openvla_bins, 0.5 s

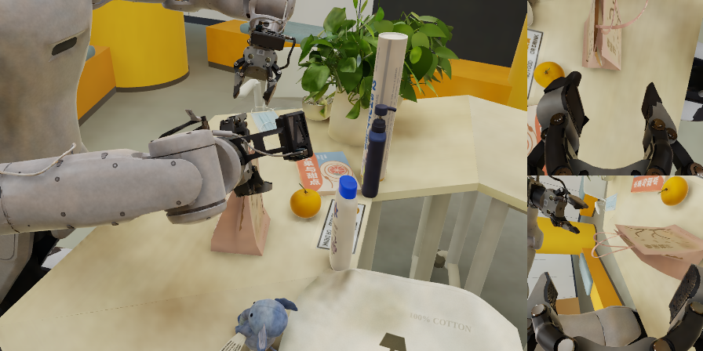R -20 -40 769, 28 -17 94, 23 97 11, 121. L -29 -175 1021, -19 96 -21, -98 -20 -2, 59. Camera 656, 0 -86 -51

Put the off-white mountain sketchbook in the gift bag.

done
